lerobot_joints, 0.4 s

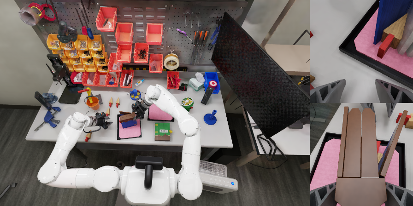R joints 19 -86 -22 -53 65 15 72, 454 152 123, -20 55 -81, 94 35 1, 44. L joints -12 4 15 -98 -50 28 -54, 435 345 52, 43 -48 -76, -76 -65 -3, 34. Camera -113 -34 1198, 54 3 -84, 7 -100 1
{"right_j1.pos": 18.6, "right_j2.pos": -85.6, "right_j3.pos": -22.2, "right_j4.pos": -53.2, "right_j5.pos": 65.0, "right_j6.pos": 15.1, "right_j7.pos": 71.5, "right_grip.pos": 56, "left_j1.pos": -11.7, "left_j2.pos": 4.5, "left_j3.pos": 15.2, "left_j4.pos": -97.9, "left_j5.pos": -49.7, "left_j6.pos": 27.5, "left_j7.pos": -53.6, "left_grip.pos": 43}

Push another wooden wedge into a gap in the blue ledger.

{"right_j1.pos": 18.6, "right_j2.pos": -85.6, "right_j3.pos": -22.2, "right_j4.pos": -53.2, "right_j5.pos": 65.0, "right_j6.pos": 15.1, "right_j7.pos": 71.5, "right_grip.pos": 0, "left_j1.pos": -14.0, "left_j2.pos": 13.0, "left_j3.pos": 17.1, "left_j4.pos": -112.0, "left_j5.pos": -68.3, "left_j6.pos": 40.8, "left_j7.pos": -22.6, "left_grip.pos": 44}
